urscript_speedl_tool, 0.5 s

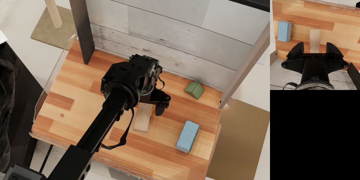R 16 665 223, 3 100 -5, -98 4 18, 56. Camera 782, 0 93 36, 100 0 0

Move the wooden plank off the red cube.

speedl(in_tool([-0.001, 0.001, 0.024, -0.04, -0.08, 0.01]), a=5)
rq_move(0)
